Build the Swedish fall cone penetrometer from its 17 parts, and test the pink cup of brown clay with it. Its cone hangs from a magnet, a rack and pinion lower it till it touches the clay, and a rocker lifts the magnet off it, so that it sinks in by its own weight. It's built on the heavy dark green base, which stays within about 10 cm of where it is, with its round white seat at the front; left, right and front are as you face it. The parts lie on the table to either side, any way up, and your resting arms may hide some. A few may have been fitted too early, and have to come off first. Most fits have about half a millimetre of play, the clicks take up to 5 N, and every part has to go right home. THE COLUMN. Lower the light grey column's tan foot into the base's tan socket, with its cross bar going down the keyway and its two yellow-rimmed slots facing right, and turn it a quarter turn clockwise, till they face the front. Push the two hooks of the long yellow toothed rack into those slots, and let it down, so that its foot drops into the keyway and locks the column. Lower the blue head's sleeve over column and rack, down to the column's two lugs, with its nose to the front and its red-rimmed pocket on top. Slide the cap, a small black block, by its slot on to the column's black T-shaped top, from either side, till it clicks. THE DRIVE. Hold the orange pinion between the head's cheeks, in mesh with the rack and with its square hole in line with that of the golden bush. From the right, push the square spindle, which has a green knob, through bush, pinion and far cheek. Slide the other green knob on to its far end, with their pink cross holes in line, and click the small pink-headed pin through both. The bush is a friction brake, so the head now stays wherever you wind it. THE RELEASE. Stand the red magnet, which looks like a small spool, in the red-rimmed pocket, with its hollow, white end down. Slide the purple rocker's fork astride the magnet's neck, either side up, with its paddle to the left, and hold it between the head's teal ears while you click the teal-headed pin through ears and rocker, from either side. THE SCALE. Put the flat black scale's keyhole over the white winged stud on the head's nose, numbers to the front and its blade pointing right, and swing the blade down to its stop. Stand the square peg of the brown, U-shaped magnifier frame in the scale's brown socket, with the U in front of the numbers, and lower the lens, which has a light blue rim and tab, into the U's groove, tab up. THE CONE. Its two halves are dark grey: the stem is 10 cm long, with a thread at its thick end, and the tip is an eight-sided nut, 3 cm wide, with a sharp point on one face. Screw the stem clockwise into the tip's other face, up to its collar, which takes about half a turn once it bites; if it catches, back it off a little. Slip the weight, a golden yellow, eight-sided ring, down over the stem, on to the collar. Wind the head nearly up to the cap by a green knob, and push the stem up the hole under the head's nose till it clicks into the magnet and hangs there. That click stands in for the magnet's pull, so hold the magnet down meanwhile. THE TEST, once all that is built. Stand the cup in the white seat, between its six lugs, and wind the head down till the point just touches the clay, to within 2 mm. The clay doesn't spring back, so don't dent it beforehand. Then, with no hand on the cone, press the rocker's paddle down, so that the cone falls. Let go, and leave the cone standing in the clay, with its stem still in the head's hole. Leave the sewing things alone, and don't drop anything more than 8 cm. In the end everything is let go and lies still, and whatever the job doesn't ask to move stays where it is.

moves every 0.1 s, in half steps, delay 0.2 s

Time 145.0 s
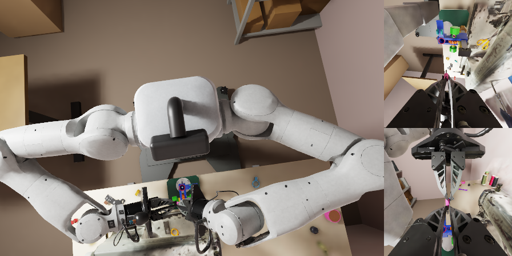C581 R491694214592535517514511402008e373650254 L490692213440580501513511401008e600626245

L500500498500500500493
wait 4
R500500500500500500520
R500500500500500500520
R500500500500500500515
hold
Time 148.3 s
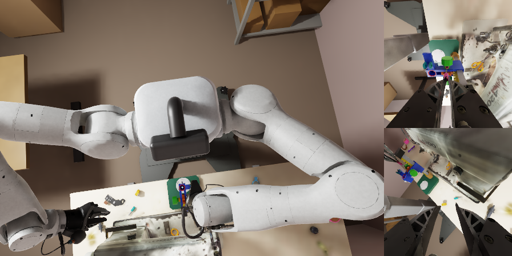C581 R421718197554584492437534430038e379618267 L497718212470595494510497401008e583615233

R400546479507542526500
R402546479505542524500
R402546479501542523500
R402546479499544522500 Le491484504
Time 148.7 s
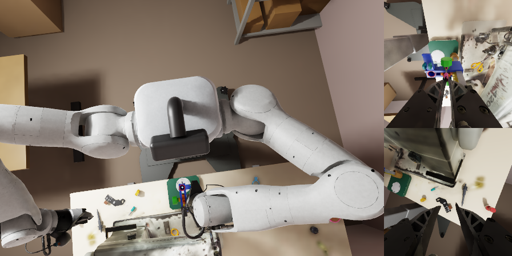C581 R401728192533593484414523455038e380617265 L498718212470595493510496401008e582614233

R406546480500542520500 Le489482504
R408546479498540520500e490524478
R428546481497532516500e492526478
R448544485498524512500
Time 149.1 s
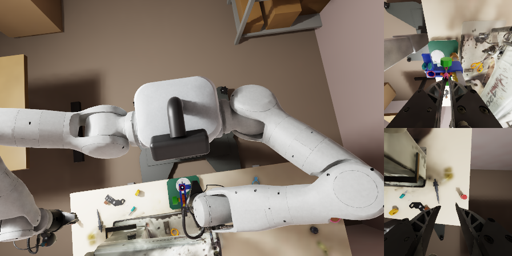C581 R380738188511597477402507484038e378621263 L498718212470595493510496401008e581612234

R476532487497512504500
R492522490
R497510495
hold
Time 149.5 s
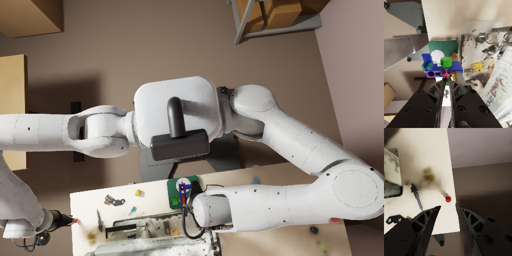C581 R372745185501597474400501498038e376626260 L498718212470595493510496401008e581612234

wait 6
L500502500
L500506500
L500506500500500502493
L500506500
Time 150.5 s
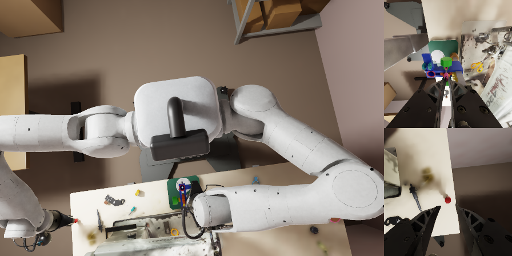C581 R371746184502597474400501498038e376628260 L498718212470595493510496401008e581612234

L500508500502498502493
L500506502
hold
hold
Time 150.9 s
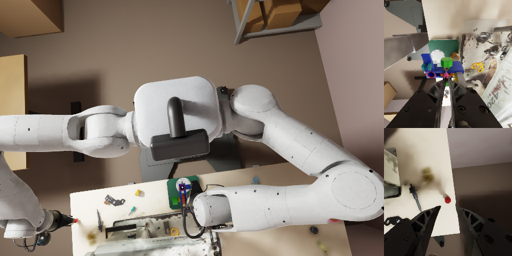C581 R371746184502597474400501498038e376628260 L497719212469595494511497401008e581612233

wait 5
L500502500
L500504500
L500506500
L500508498
L502508498
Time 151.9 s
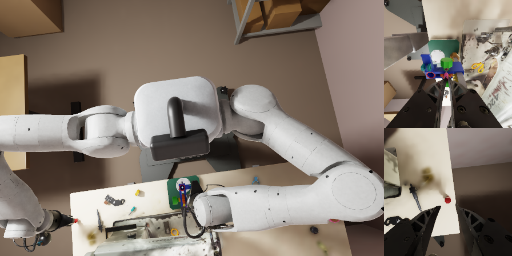C581 R371746184502597474400501498038e376628260 L497720212469595494511497401008e581613233

L502508498
L500510500
L500508500
L500506500
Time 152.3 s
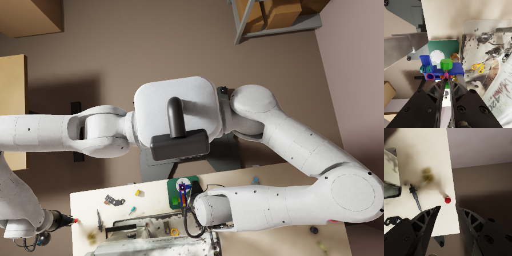C581 R371746184502597474400501498038e376628260 L498721212468595494511497401008e581614232

L500506498
L500508500
L502508500
L502508500
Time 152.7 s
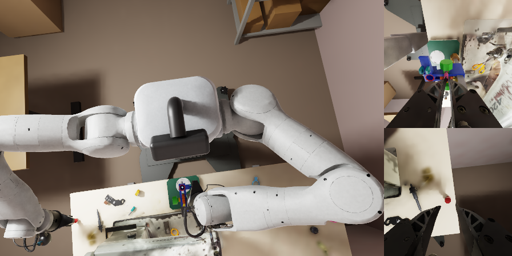C581 R371746184502597474400501498038e376628260 L498722212468595494511497401008e581614232

L502508500
L502508500
L502510500
L502508500
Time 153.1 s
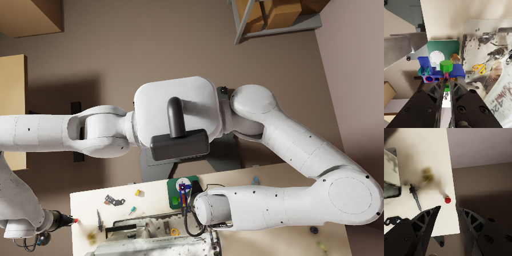C581 R371746184502597474400501498038e376628260 L498723212468595494511497401008e581615231

L502508500
L502508500
L500506500
L502506500
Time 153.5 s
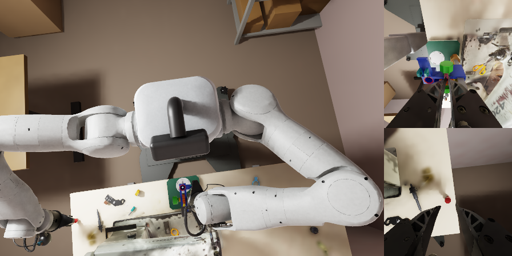C581 R371746184502597474400501498038e376628260 L498725212468595494511497401008e581616231

L502506500
L502504498
L502504498
L502506498
L502506498
L502504498
L504504499
L504504499
L504504499
L504504499
L504504499
R500506500 L502502500500500500518
R500512500 L500500500500500500518
R500526498500498500500 L500500500500500500514
R499534496
R502538492502498502500 L500494500
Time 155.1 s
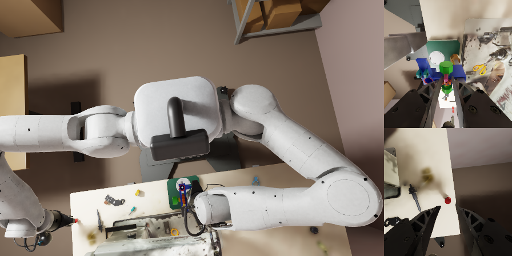C581 R371748184502596474400501497038e375629259 L498725212468595494511497401024e581616231

R500538490 L502490500
R503530495 L505478503
R500522498 L509468504
R498514498 L512460502
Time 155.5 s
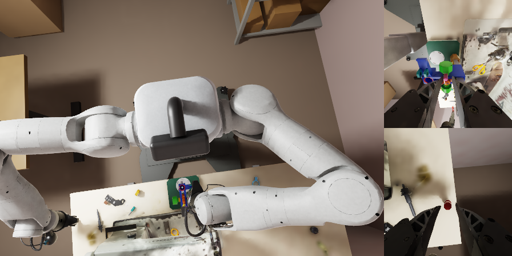C581 R371755182501597474400500496038e374636258 L498724212468595494511497401024e582615232

R500510498 L512456501
R500506500 L508464500
L506474499
L504486501
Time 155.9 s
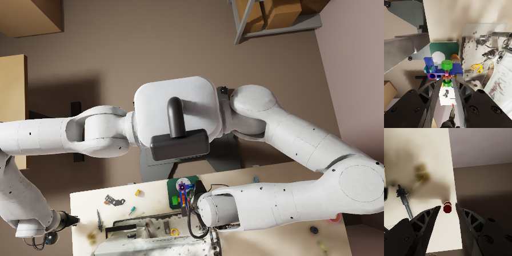C581 R371757182501597474400500496038e374638257 L500717213468595494511498401024e585612236

L500494500
R500502502500500500462
R500502502500500500462
R500502502500500500476
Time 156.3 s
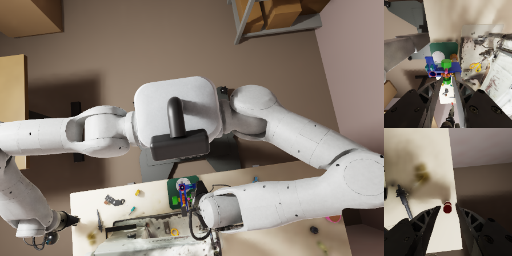C581 R371757182501597474400500496038e374638257 L501714212468594494511497401024e586611239

R500500502500500500486
R500500502500500500486
R500500502500500500486
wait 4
R500494500 L517504497502496498500
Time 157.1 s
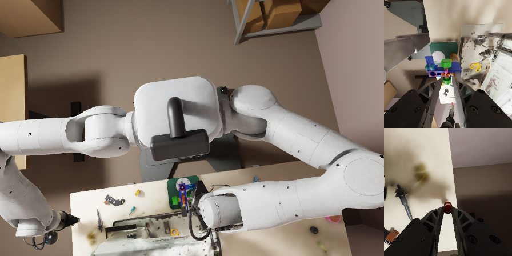C581 R371757182501596474400500496016e374638257 L501714212468594494511497401024e586611239

R498488502 L532510494502492498500
R498466500 L566520487505482495500
R500448498 L593528487508474493500
R499422494 L608530482508470493500
R502404492 L612532483508470493500
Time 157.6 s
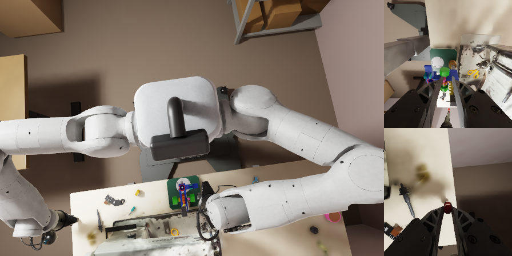C581 R371753183501597474400500497016e375634258 L510717211471596494519499402024e590612243

R500388492 L615532479508468493500
R502384492 L615532479508468493500
R500386492e535422520 L615532479506468493500
R500390492e539426516 L615534479504466493500
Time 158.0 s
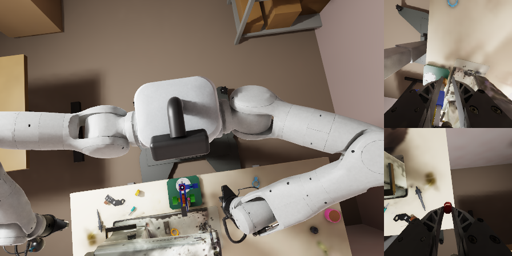C581 R371734183501597475400500497016e378621262 L532724209478597494538503408024e599616252

R497420495 L614534481504466493500e514504532
R499446496 L616534482506468493500e508498522
R503474496 L620532482504468491500
R501488496e511484494 L618534482504468491500
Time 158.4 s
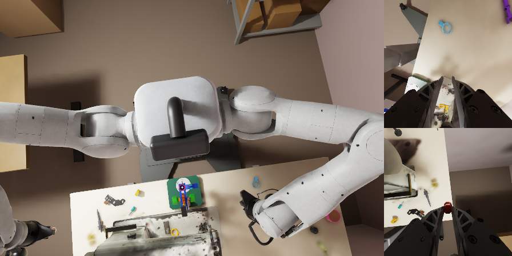C581 R371717182501597474400500497016e384610265 L552730205483598493556504417024e604619260

R503496496e510486492 L616536483504468493500
L618536484502468492500
R501498496 L617538488502468492500e500506492
R501496496 L617538488504468491500e496506481
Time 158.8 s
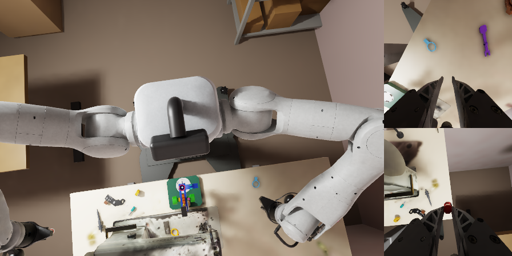C581 R371714183501597474400500497016e386607265 L575736201491599494572502431024e606621263

L621536489504470489500
L615538487502470490500
L590542490499476494500
L571544494501482496500
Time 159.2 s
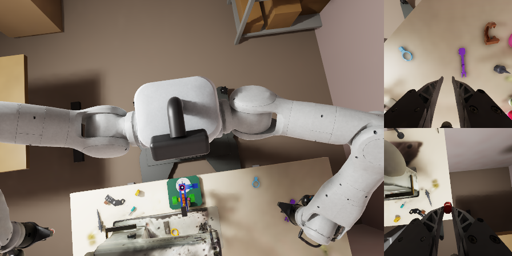C581 R371714182501597474400500496016e386606265 L601743198499600494587498451024e606624260

Re508490491 L539538500502490498500
Re508490491 L518528502
L504516501
L504506501
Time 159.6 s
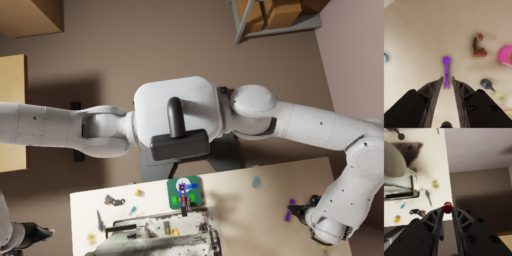C581 R371713182501596473400500496016e386606264 L612750196502600494592496460024e606629256

hold
L504500499
hold
hold
hold
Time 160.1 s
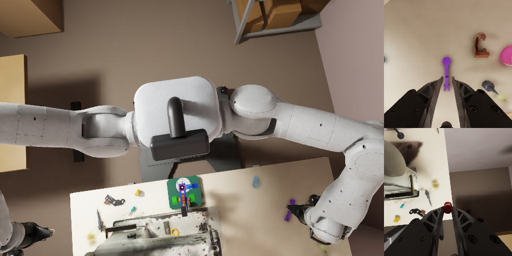C581 R371713182501596474400500496016e387605264 L612752196502600494592496460024e606630255

hold
R505498497e500500498
R517492485498494500490e503498496
R539486471496484499490e504496491
R562478460492474498490e507494487
R584470450493468496490e508492483
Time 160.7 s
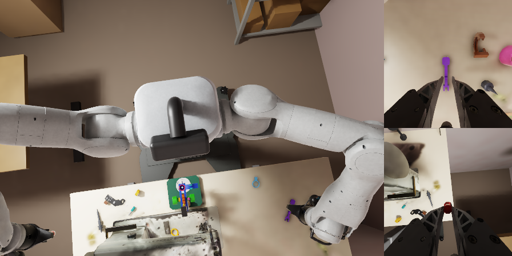C581 R374712180502596473400500493016e387605263 L613752196502600494592496460024e606630255

R605462446493462496490e510490480
R625458449491454496490e511490476
R642456454491446496490e514488474
R658456466491442496490e514490470
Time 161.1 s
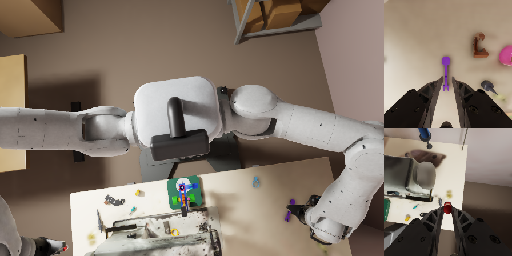C581 R392706170512594469405502469016e389603259 L613752196502600494592496460024e606630255

R670456480491438496490e517490469
R680458501495434497490e517490467
R681458522496430497490e518492463
R679462542496426497490e520492463
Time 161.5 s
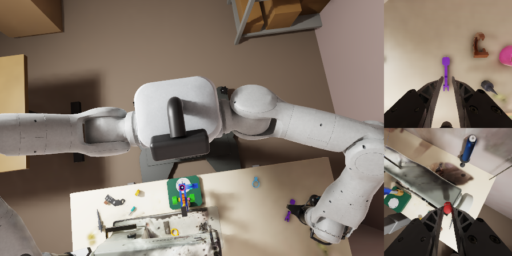C581 R425696164528592471426501433016e392601254 L613752196502600494592496460024e606630255

R671466562496424499490e520494463
R657470580498424502490e520496461
R642472593500424502490e520498461
R621474603499426504490e520500461
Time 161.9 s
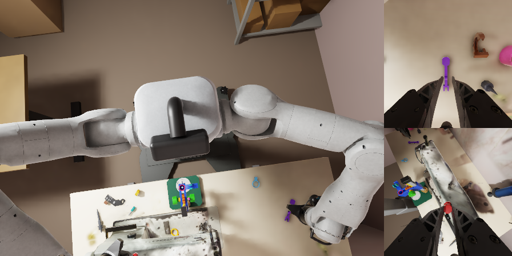C581 R460689174540591488470500404016e396600246 L613752196502600494592496460024e606630255

R600478607497428505490e520500465
R582480607497430505490e519502467
R564484603496434507490e519504467
R547486596496438507490e517506469
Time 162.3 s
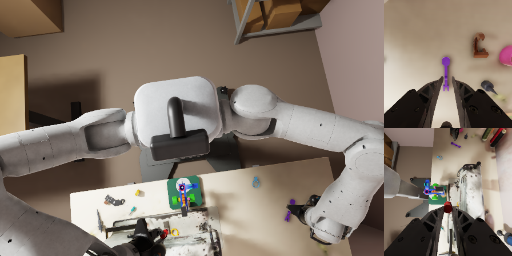C581 R483683195538592508523499403016e400600239 L613752196502600494592496460024e606630255

R533486587494444507490e514506472
R521488574492450507490e513506476
R514490562492456507490e510506480
R506492548495464505490e510506482
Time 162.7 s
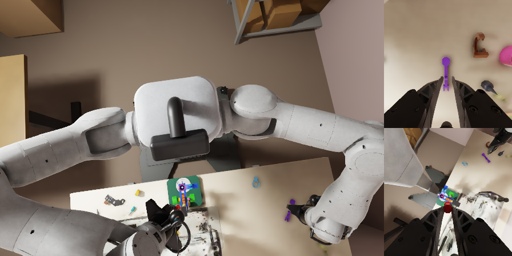C581 R491680214527595519561499421016e403601233 L613752196502600494592496460024e606630255

R502492537495472503490e507504487
R501494525495480503490e504504491
R501498515496488501490e504502493
R501500506e503502496
